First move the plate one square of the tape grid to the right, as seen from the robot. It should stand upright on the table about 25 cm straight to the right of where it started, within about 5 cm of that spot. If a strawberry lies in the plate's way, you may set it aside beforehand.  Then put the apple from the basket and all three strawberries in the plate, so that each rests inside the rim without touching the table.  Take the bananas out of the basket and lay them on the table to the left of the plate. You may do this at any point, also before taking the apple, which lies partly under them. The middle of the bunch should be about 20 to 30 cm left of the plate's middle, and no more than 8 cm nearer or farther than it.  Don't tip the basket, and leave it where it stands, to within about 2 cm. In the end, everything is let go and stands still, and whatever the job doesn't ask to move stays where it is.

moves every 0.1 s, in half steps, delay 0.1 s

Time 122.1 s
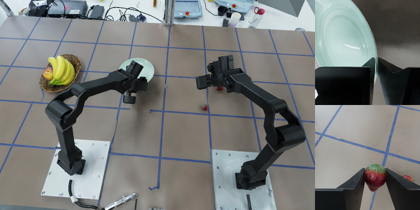C561 R565685388487576564597498523025 L468699386502586552491552415002

hold
L502496502
hold
hold
hold
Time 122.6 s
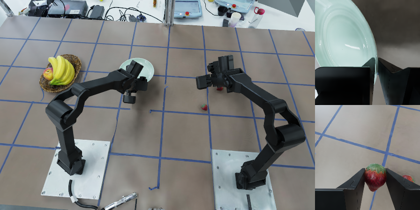C561 R565685388487576564597498523025 L468699387502585552491552415002

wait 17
L534516497500506500498
L611544484500524500498
L673572466500538500498
L654564462500534500498
L571534478500516500498
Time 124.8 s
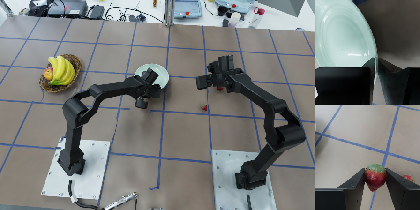C561 R565685388487576564597498523025 L495711381512586550474551418002

L514506497
hold
hold
hold
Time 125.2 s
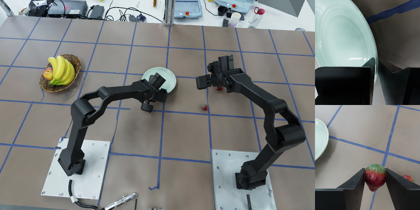C561 R565685388487576564597498523025 L496711381513585550474552419002

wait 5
L499490494500500500540
L495482489500500500540
L497474484500500500540
L494476483500500500527
L494476483500500500509
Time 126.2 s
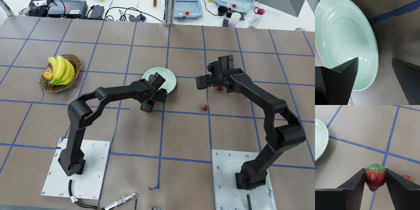C561 R565685388487576564597498523025 L495707378513585551474552419052

L495476485500500500506
L495476485
L497480486
L496490493
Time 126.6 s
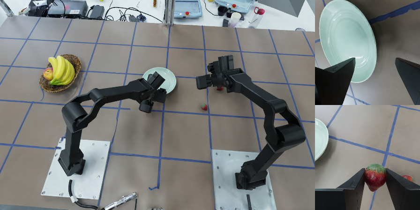C561 R565685388487576564597498523025 L494702375513585551474552419059

hold
hold
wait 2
L495500507500496498500
L475496526497484495500
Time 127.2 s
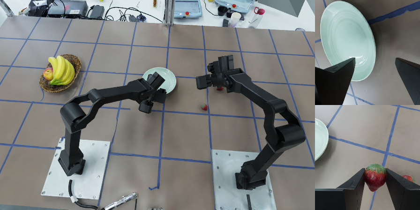C561 R565685388487576564597498523025 L494702375513585551474552419059

L448488552495468489500
L421482577494452483500
L395478591493438477500
L368472600494428473500
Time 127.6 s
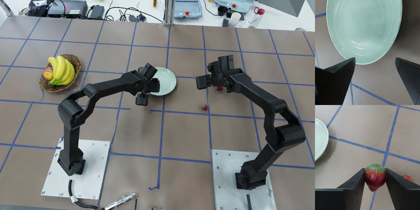C561 R565685388487576564597498523025 L479699389506586551506550414059

L342468600496418470500
L318468595497412468500
L301466582499406466500
L291464566500406463500
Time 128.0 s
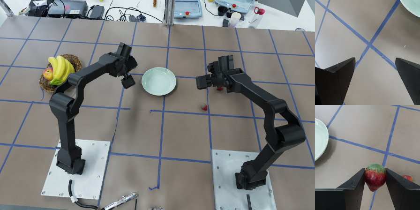C561 R565685388487576564597498523025 L449693406495587549557543430059

L285462547503406465500
L287464526505408466500
L297466508508414470500
L316468493510420471500
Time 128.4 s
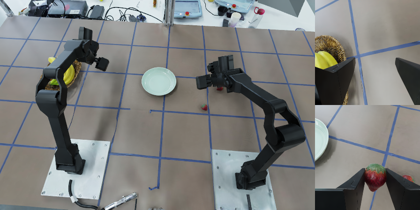C561 R565685388487576564597498523025 L402685414483588544597524491059

L340474482509432476500
L370478477508444480500
L403484478505458487500
L444490486504474491500
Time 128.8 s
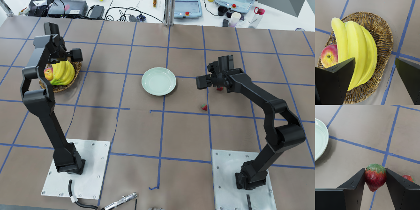C561 R565685388487576564597498523025 L374681410477589540594510532059

L479494496502490498500
hold
hold
hold
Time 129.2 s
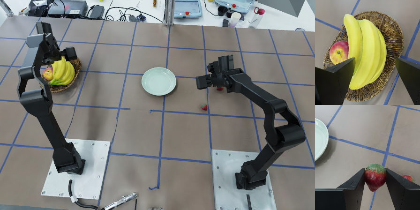C561 R565685388487576564597498523025 L372680410476589540593508537059

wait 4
L490524512
L472570533500504502500
L466584534
L479552517
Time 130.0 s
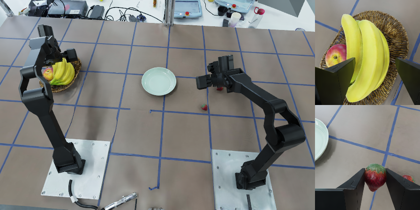C561 R565685388487576564597498523025 L368691414476588540593510535059

L497512505
L502496500
hold
hold
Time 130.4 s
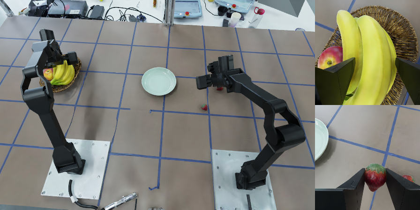C561 R565685388487576564597498523025 L367693415476589540593509535059

hold
hold
L500498500500500500460
L500500500500500500460
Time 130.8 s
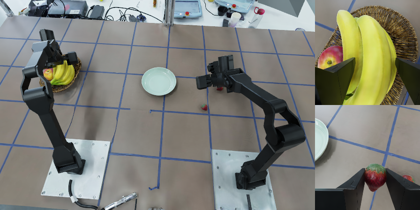C561 R565685388487576564597498523025 L368693415476589540593509535044

L498500500500500500474
L500498500500500500489
L502502500500502500489
L498500500500502500489
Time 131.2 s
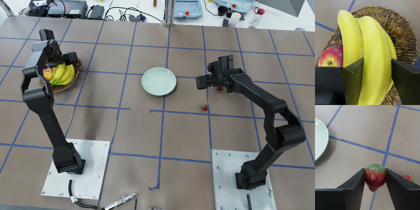C561 R565685388487576564597498523025 L367692415476588540593509535030

hold
hold
hold
hold
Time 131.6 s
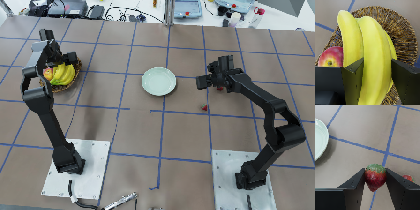C561 R565685388487576564597498523025 L368692415477589540594509534030

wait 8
L551472507500510500490
L645422509500530500490
L673404503500538500490
L604442498500524500490
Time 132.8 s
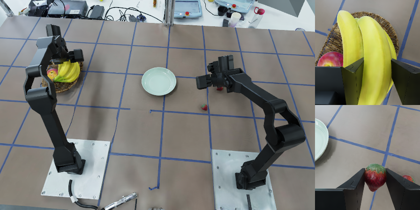C561 R565685388487576564597498523025 L390680416484589544598509518029

L522484497
L487502499
hold
hold
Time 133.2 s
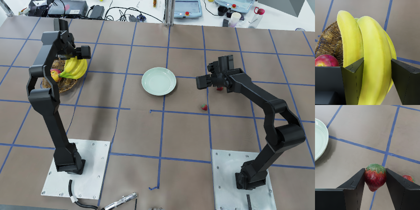C561 R565685388487576564597498523025 L391679415485589543598509516029

hold
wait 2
L516504500500502500490
L561514497502510500490
L618532488500524500490
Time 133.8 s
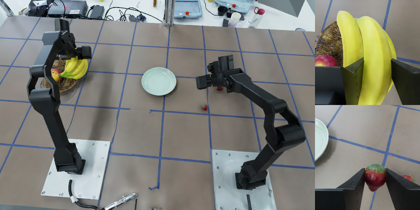C561 R565685388487576564597498523025 L394680415485589543598509515029

L662544473500532500490
L678552453500538500490
L676554435500538500490
L654548425500536500490
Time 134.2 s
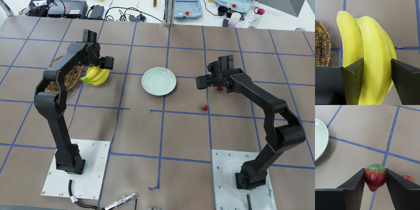C561 R565685388487576564597498523025 L425688408495589546599509492029

L618540429500528500490
L567526453500518500490
L527510482500508500490
L503500497
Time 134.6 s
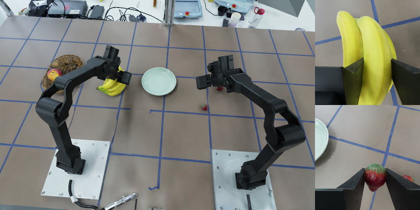C561 R565685388487576564597498523025 L446695396504589546596509474029

hold
hold
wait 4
L500498500500498500540
L500500500500500500540
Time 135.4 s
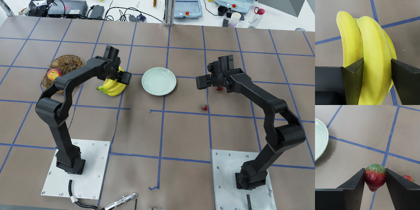C561 R565685388487576564597498523025 L446694396504589546596509475034

L502488498500500500540
L501478494500500500526
L499470494500498500510
L501470494500500498505
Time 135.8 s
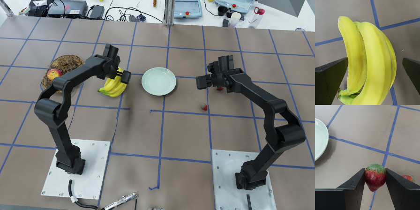C561 R565685388487576564597498523025 L445691396503588547596510475083

L501474494
L502482498
L501482496
L501476494
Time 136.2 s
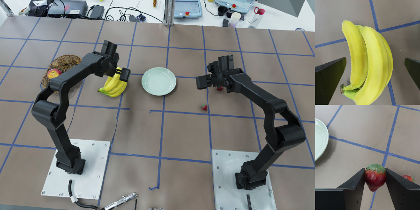C561 R565685388487576564597498523025 L445686395504588547596509475086

L501470494
L501470496
L501472494
L499480496
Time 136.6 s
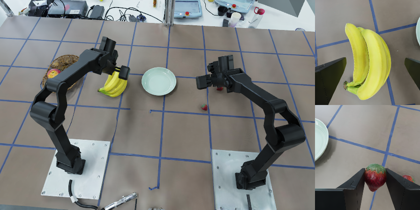C561 R565685388487576564597498523025 L445680394504588546596509475086

L500492498
hold
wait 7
R485502505500496500500
R448510524500490500500
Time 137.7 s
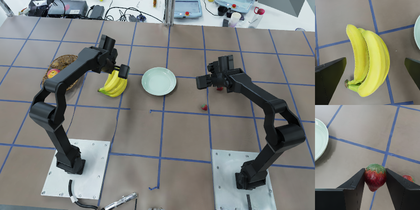C561 R565685388486576564597498523025 L445679394504588546596509475086

R394524541502480502500
R345536550504472501500
R309552542504466501500
R289562526504464501500
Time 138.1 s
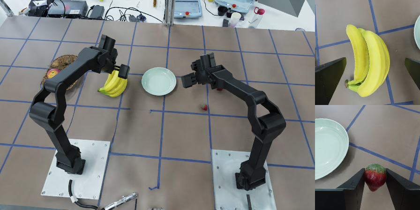C561 R537693396475575562591498540025 L445679394504588546596509475086

R292572504505464503500
R313574486503468503500
R349562476502474502500
R410540481500484502500
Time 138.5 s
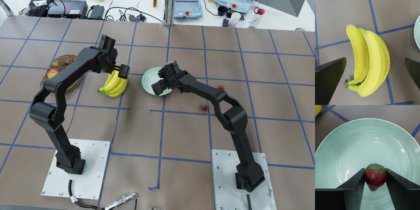C561 R500708394460573556580498560025 L445679394504588546596509475086

R466514493
R494502499
hold
hold
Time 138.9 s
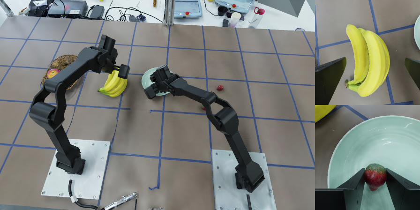C561 R496711393458573554578498562025 L445679394504588546596509475086

hold
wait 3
R500498500500500500539
R498498500502500500539
R502488498502502500527
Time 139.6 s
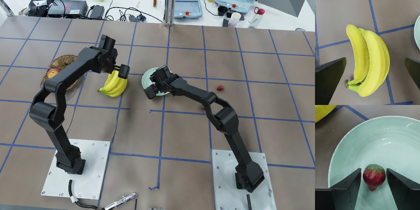C561 R496711393458573554578498562058 L445679394504588546596509475086

R505476495500500500505
R508470492
R506470490
R507472492
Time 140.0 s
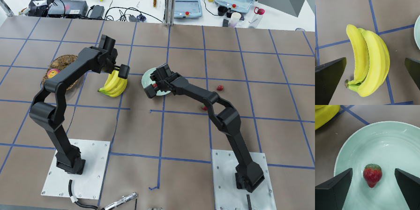C561 R497706392459573555578498562062 L445679394504588546596509475086

R506472490
R509472494
R507472492
R503482495
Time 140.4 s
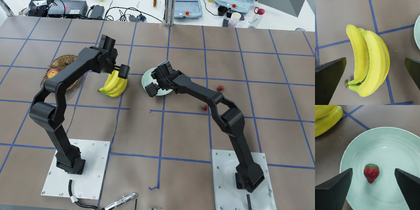C561 R498700391459573555578498562062 L445679394504588546596509475086

R502494498
R500500498
R500502498
hold
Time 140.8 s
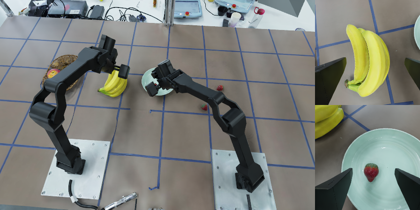C561 R499699390459573555578498562062 L445679394504588546596509475086

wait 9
R506500501
R520496500500504498500
R542492495498506498500
R563488490497510497500
